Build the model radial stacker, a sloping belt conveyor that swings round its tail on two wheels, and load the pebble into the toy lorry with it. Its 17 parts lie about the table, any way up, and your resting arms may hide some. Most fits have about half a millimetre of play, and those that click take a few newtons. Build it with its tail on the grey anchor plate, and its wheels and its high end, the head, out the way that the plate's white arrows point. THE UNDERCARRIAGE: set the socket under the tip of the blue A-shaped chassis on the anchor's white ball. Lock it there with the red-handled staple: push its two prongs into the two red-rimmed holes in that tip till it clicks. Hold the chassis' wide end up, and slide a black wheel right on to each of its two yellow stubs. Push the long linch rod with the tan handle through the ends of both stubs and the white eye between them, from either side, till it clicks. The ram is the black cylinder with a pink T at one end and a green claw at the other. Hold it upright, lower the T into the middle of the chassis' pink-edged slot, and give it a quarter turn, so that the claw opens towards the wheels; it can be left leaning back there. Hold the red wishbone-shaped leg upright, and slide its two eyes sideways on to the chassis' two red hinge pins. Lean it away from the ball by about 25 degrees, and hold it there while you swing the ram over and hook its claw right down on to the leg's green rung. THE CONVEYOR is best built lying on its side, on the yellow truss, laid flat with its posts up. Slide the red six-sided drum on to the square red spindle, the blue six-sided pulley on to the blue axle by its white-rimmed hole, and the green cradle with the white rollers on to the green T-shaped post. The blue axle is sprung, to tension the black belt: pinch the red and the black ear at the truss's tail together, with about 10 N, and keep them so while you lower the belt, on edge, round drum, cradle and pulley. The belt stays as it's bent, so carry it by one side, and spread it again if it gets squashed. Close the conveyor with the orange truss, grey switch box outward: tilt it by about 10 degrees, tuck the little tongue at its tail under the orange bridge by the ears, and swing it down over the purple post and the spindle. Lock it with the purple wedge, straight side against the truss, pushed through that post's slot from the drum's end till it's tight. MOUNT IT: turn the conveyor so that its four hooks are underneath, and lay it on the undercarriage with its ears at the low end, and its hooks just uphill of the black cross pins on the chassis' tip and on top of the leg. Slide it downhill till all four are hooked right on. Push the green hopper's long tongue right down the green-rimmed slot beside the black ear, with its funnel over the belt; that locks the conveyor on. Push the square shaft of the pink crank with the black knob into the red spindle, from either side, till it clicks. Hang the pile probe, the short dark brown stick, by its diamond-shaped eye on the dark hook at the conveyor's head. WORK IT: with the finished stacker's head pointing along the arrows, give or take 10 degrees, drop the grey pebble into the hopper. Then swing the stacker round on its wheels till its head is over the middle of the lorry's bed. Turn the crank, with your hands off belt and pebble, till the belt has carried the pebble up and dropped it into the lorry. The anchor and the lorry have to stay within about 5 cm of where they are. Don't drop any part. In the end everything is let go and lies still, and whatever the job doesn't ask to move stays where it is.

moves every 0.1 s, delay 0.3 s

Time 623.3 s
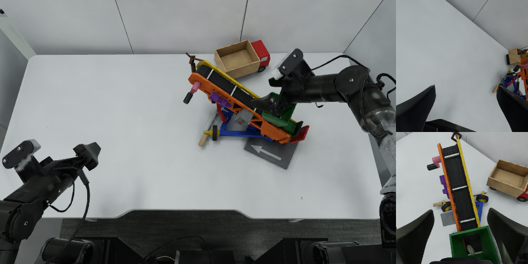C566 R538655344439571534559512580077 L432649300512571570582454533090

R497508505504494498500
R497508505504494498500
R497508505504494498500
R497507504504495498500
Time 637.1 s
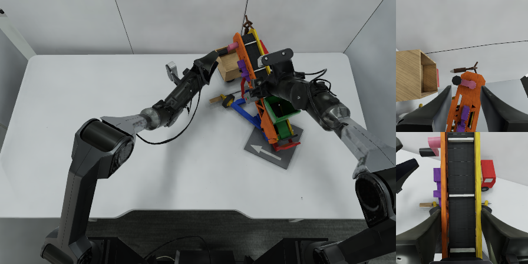C566 R544670365475572564593500536054 L511669383563488577499401485041

L505513511498499502500
L505512509
L506510508
L506510508498499502500
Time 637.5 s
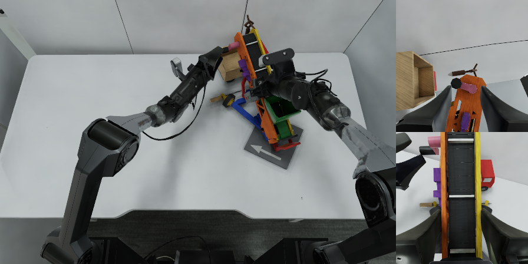C566 R544670365475572565594501535054 L514669387562487577499401484041

L505510506497499502500
L504510506497499501500
L503510505497499501500
L502510504498499501495
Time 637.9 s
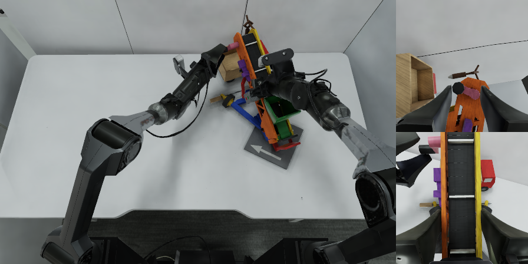C566 R544670365475572564593500536054 L516669389562487577500401483041

L501511503498500501495
L501510502498500501494
L500509502498499501494
L500509501498499501494
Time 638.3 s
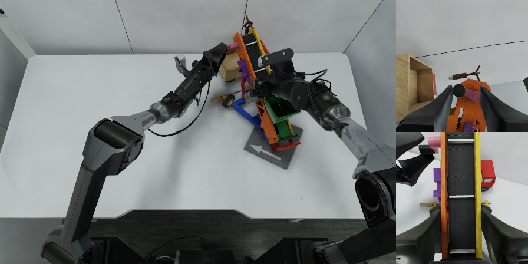C566 R544670365475572564593500536054 L516669390562487577500401484038

L500507501498500501494
L500506501499500501494
L500504501
L500503500
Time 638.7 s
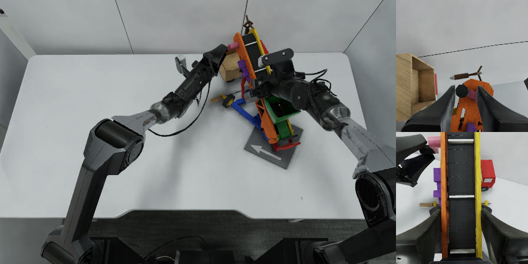C566 R544670365475572564593500536054 L517670390562488578500401485030

hold
hold
hold
L500501500499500500495
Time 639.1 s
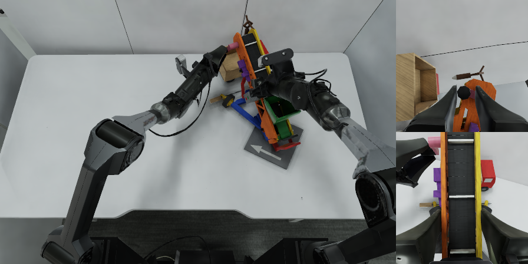C566 R544670365475572564593500536054 L517671391562489578500401485026

L500501500499500500495
L500500500500500500494
L500500500500500500494
L500499500500500500494
L500499500500500500494
L500499500500500500494
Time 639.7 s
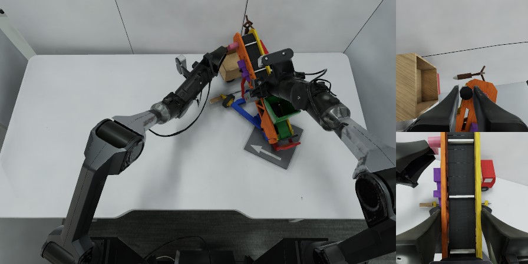C566 R544670365475572564593500536054 L517672391562489578501401486019

L500499500500500500495
L500499500500500500507
hold
hold
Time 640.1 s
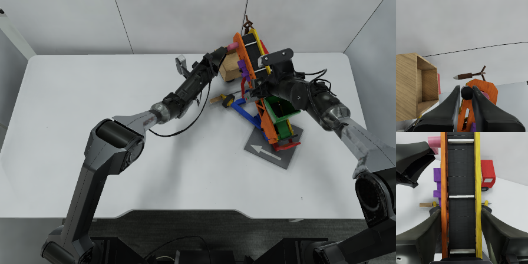C566 R544670365475572564593500536054 L517672391562490578501401486017

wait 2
L503500492
L507501485
L509497479
L511490476
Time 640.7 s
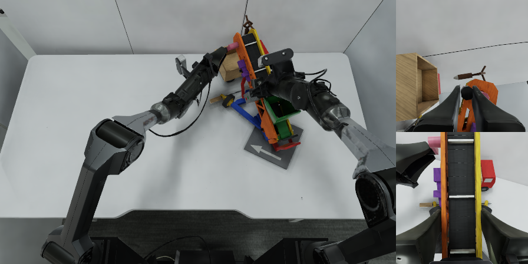C566 R544670365475572564593500536054 L517672390562490578501401486017

L510483477
L509477480
L507473485503501499500
L506469489504500499500
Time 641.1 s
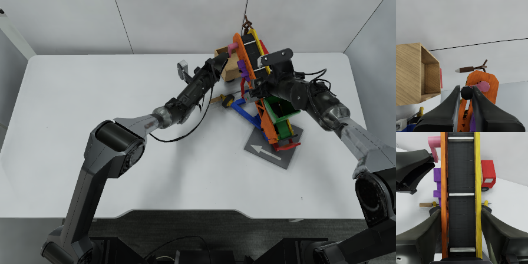C566 R544670365475572564593500536054 L518672385561492579502401489016

L504467494504500499500
L502464497505500499500
L499464501505500498500
L496465505505500498500
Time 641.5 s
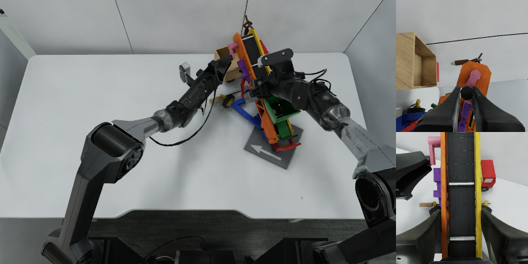C566 R544670365475572564593500536054 L520670382562494578502401490016

L495467510505500498500
L494469513504500498500
L491473517504499498500
R498500499 L488478520503499497500
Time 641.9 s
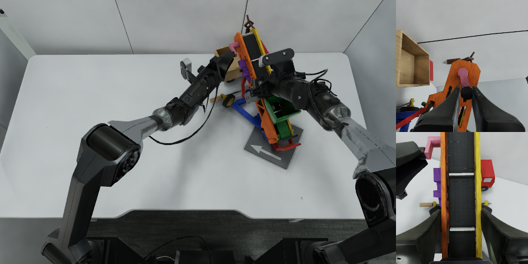C566 R544670365475572564594500535054 L521664381562494578503401490016

R498500499 L488486521502499497500
L489494521502499497500
L491501520
L492507519
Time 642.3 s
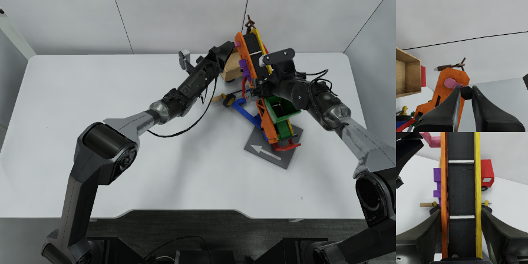C566 R544670366476572565594501535054 L520659384563492577504401487016

L493512516
L494516514
L496519511
L497521509
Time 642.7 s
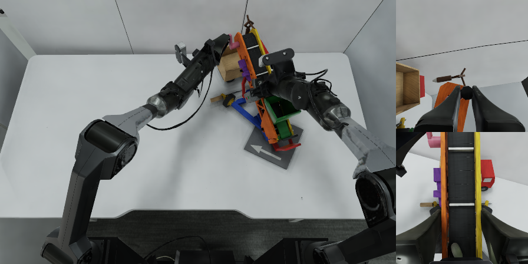C566 R544670365475572565594500535054 L517659391562490578502401485016

L498522505
L499523502
L500522498
L501521495
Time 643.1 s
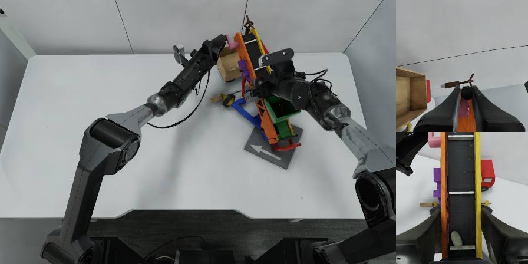C566 R544670365475572564593500536054 L516664395561490578502401485016

L502520492
L504521488
L507520484
L510518480
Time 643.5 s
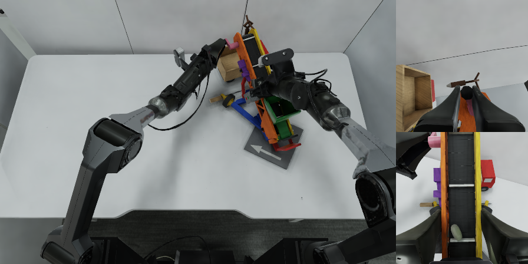C566 R544670365475572564593500536054 L516667395562488578501401484016

R502500501 L512511478
R502500501 L513504477
R502500501 L512496477
R502500501 L512489478
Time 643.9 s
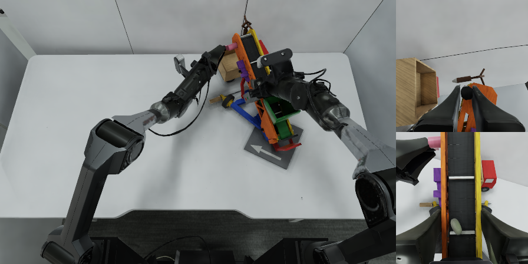C566 R543670365475572564593499537054 L516672391560488579500401485016

L511483480
L510477482
L509472485
L507468488503501499500
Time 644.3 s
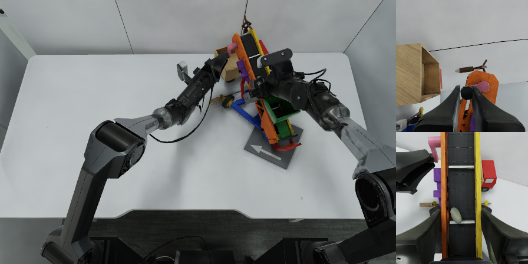C566 R543670365475572564593499537054 L518673385561491579502401488016

L505465493503501499500
L502464497504500499500
L499465502504500499500
L496466506504500498500
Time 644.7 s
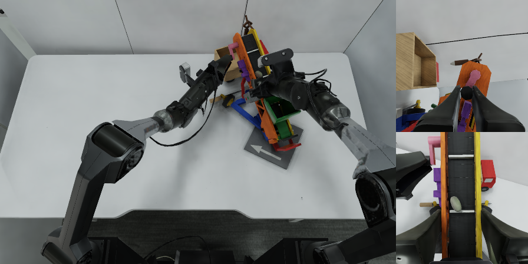C566 R544670365475572564593500536054 L520669381562493578502401490016

L495472508504500498500
L495478510504500498500
L495481509504499498500
R498500500 L494484510503499497500
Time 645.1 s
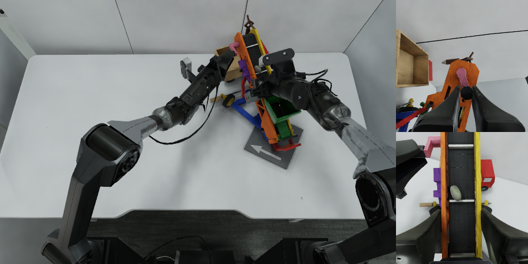C566 R544670365475572564594501535054 L521663381562494578503401490016

R498500500 L493487511503499497500
R498500500 L494489509502499498500
L495492507
L496494505
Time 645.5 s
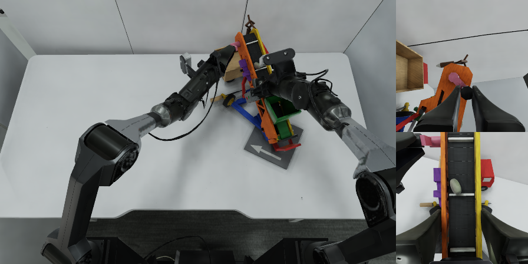C566 R544670365475572565594501535054 L521660383563492578503401487016

L497495504
L497495504
L497495504
L497496503
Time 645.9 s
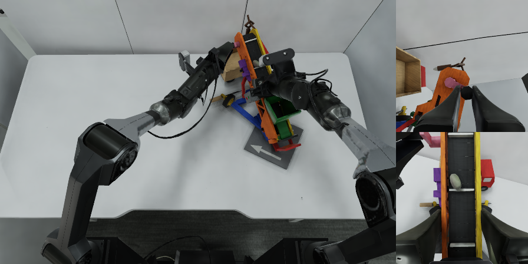C566 R544670365475572564594501535054 L520659384562491578503401486016

L499497502
L500498500
hold
hold
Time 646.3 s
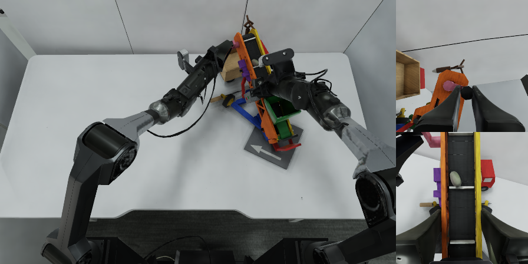C566 R544670365475572564593500536054 L519658385562491578502401486016

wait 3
L498497507
L495496515
L493501521
L492506522
L494512519
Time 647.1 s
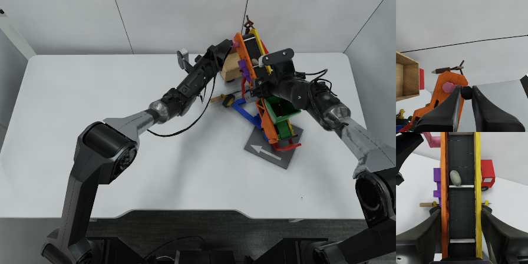C566 R544670365475572564593500536054 L519658386562490578502401486016

L495515515
L497518511
L497520508
L498522505
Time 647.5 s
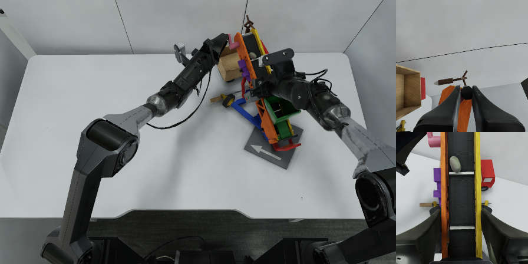C566 R544670365475572564594500535054 L517659392562489578501401485016

L499523502
L500524499
L502526496
L502526493
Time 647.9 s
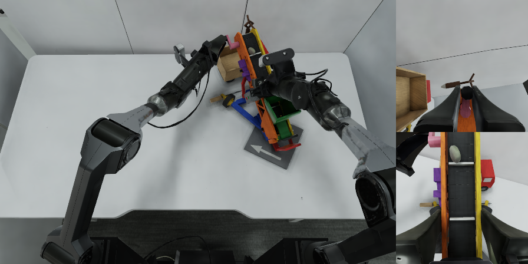C566 R544670365475572564594501535054 L516664395562488577501401484016

L504528489496500501500
L506529485495500501500
L510528481494500502500
R503500501 L514525477494501503500
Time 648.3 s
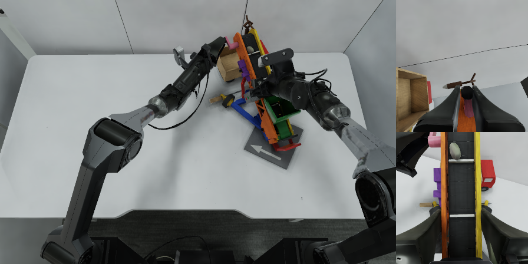C566 R544670365475572564593500536054 L515666395561484577499402480016

R503500501 L517519473495502504500
R503500501 L517506473497502504500
R503500501 L516496474499502503500
R503500501 L515487476
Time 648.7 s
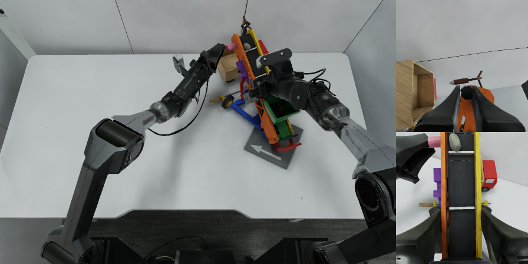C566 R543670365475573564593499538054 L515671392559486579498401485017

L514480478501502502500
L512474482502502502500
L509469485503501501500
L506466490503500501500
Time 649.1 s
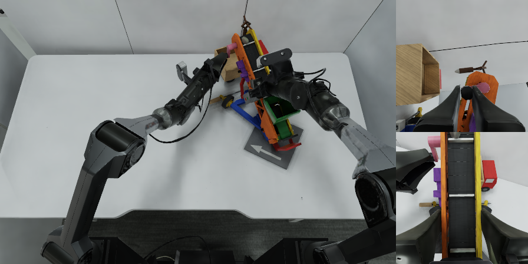C566 R543670365475573564593499537054 L517672385560491579500401489016

L503464495503500500500
L499470500503499500500
L497476503
R498500499 L496481505
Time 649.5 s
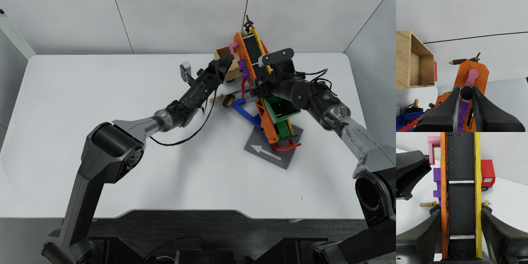C566 R544670365475573564594501535054 L521668381562492578501401489016

R498500499 L496484507
R498500499 L496486506
R498500499 L496488505
R498500499 L496491504
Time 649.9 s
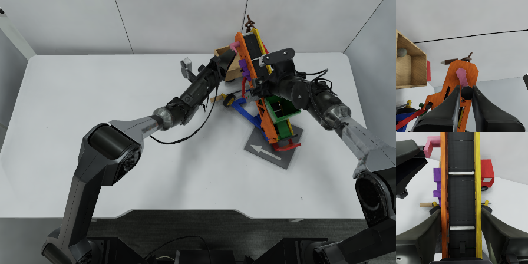C566 R544670366475572564594501535054 L521663381563491577501401488016

R498500499 L496493503
R498500499 L496494503
R498500499 L497494503
L498496502
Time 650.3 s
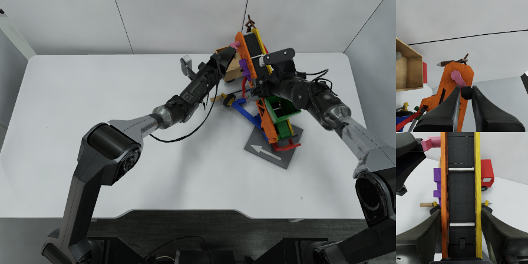C566 R545670366475572565594501534054 L521662382563490577501401486016

L499498501
hold
hold
hold
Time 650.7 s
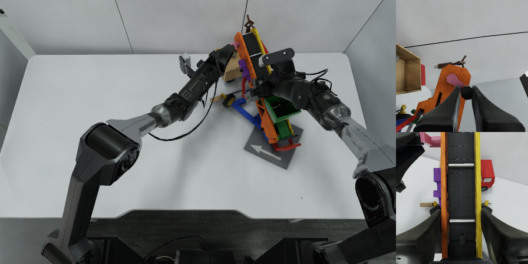C566 R544670366475572564594501535054 L520660383562489578501401486016

hold
R500500500500500500514 L500501500500500500514
R500500500500500500514 L500501500500500500514
R501500500500501501512 L500501500500500500509
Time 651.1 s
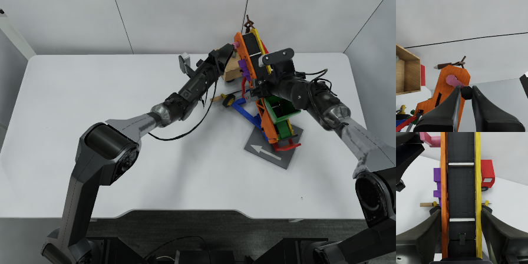C566 R544670365475572564594500535054 L520660383562489578501401486016

R504500501499505504500 L500503499
R504500501498506505500 L499503499
R504501500498506505500 L499503500
R503501500498504503500 L500503500
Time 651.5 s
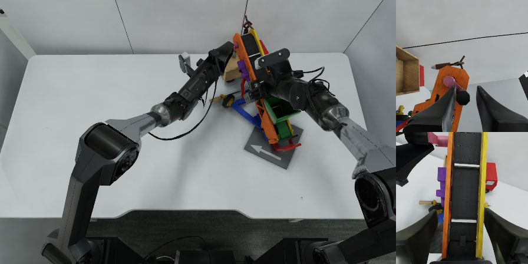C566 R543670365475572564591495541066 L520659383562489578500401486029

R502501500 L500503499
R502501500 L500502499
L500502500
L500502500
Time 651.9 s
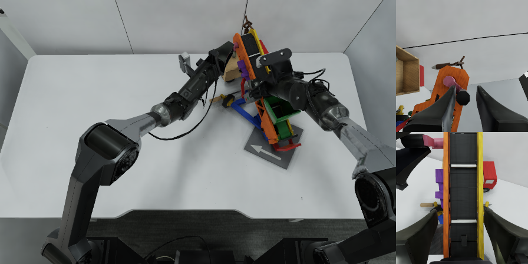C566 R543670365475572565593499537066 L520659383562489578500401486030

L500502499
L500502500
hold
hold
hold
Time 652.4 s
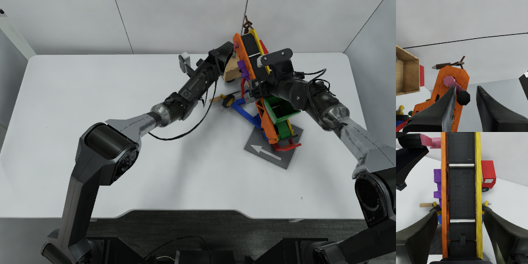C566 R543670365475572564593500536066 L520659383562489578500401486030

R503490491 L492503490
R507481482 L484505480
R510472474 L476500476500499502500
R511468471502500501500 L473491479501498504500
R508477478 L478487488501498503500
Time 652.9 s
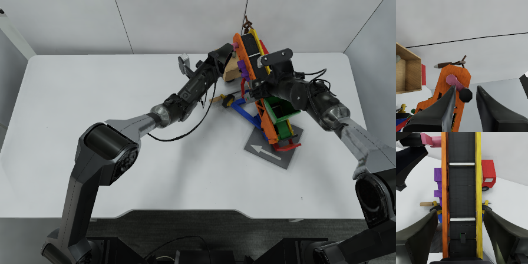C566 R544669364475573564593500537066 L519661381562490578501401487030

R510473472503500500524 L469476495500494509540
R512467464504501501524 L459469499499492515540
R515467458504501501512 L455469497497491518540
R515471460503502501500 L455474496496491517527
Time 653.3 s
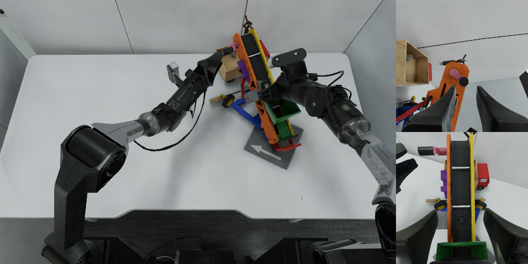C566 R547659357475571566593499536072 L512659375561493579504401488036

R515478462502502500500 L459482493495492516515
R515484461501502500500 L461487489494493515505
R516487460501502500500 L460489486494493515500
R516489459501502500500 L460489485494494514500
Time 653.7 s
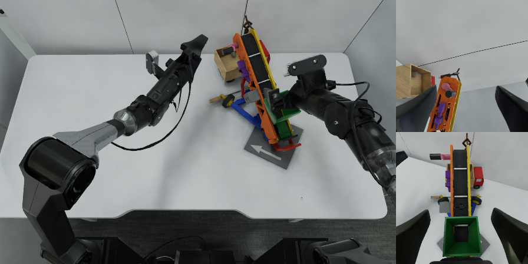C566 R551647344475567570594498535089 L498648374554502584521403490087

R517494458501503499500 L460491482494494514500
R517498458501504499500 L461493479493494514500
R517500457500504499500 L462494477493495514500
R518505458499504499500 L463497475493496513500
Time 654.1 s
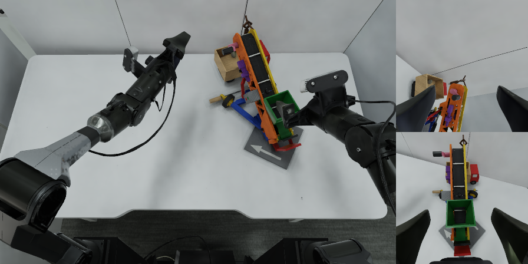C566 R556642332477566572594497533089 L485642369547514587535406496090

R517508458498504499500 L463499473493496513500
R517512458498504499500 L464500472493496513500
R511510472498503499500 L475502480494498510500
R511514474496504498500 L476503479494498510500
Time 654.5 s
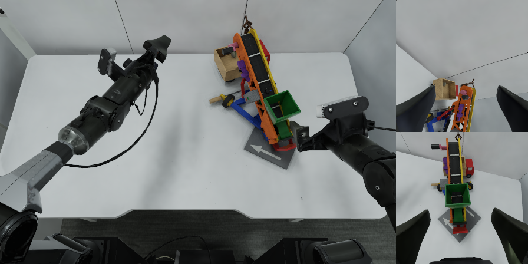C566 R562641318481565574596496529089 L473638362539525589546412504090

R513517471494505498500 L474504474493498510500
R516523466492505497500 L469505469492498511500
R510517475494503498500 L468506466492498512500
R505510487496501499500 L470508464492499511500
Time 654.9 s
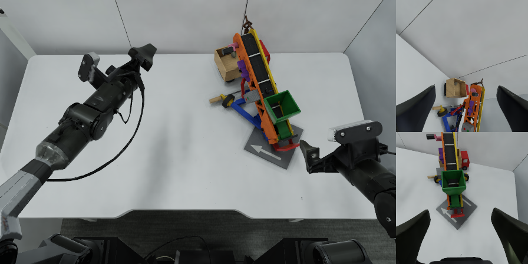C566 R566643307485567573597495524089 L464637354534533588555417510090

R501505496 L471509464491499510500
R500503499 L473510463491499510500
R498502499 L474512461491499510500
R498502499 L475513461491499509500
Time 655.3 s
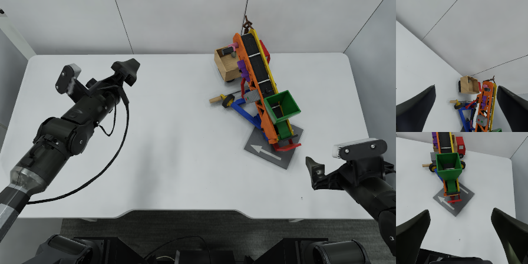C566 R570647300489571570598494521089 L454637344528542586564425516090

R498502499 L475515460491499510500
R498502499 L476515460491500510500
L478516460490500510500
L479517459490501510500
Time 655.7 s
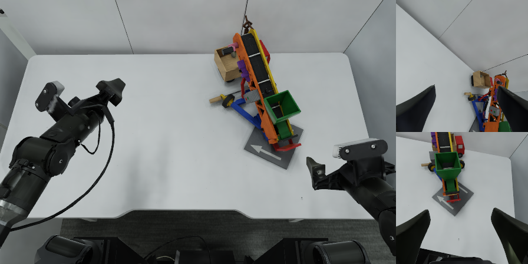C566 R570647300490571570598494520089 L446638331523551583570432522090

L480519458490501509500
L482519460491501508500
L488515471492501506500
L491513476493501504500
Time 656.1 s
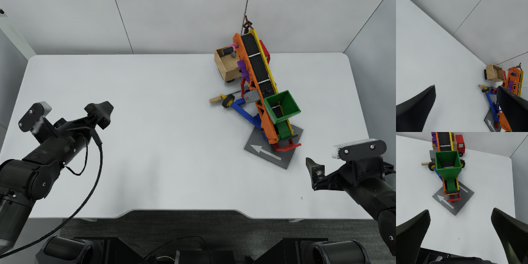C566 R570648300490571569598494521089 L439641319518559579576441527090

L492512478494500503500
L493512479494500503500
L494512481494500503500
L494509484495501503500
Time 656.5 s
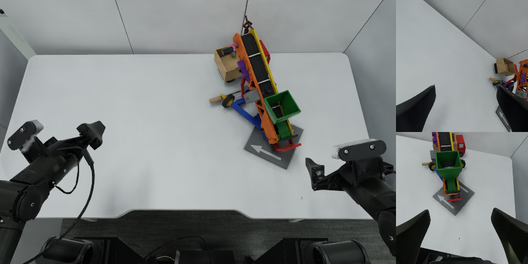C566 R570648300489571569598494521089 L435644309514564576580447530090

L495509487496501503500
L495508488496501503500
L497508489496500502500
L497508489496500502500
